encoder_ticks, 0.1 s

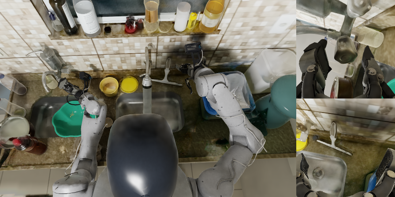R joints -17 -42 54 -109 -36 31 81, 556 -235 451, 80 15 -58, 17 -99 -1, 121. L joints 63 -83 -80 -86 156 6 -60, 568 422 275, 65 76 -2, 27 -26 -93, 54. Camera 31 -20 1247, 40 -2 -92, -4 -100 0
1854,1569,2667,806,1641,2405,2973,121,2767,1109,1138,1066,3824,2116,1362,54

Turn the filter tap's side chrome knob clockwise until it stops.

1854,1569,2667,806,1641,2405,2973,121,2794,1098,1152,1026,3839,2109,1338,58
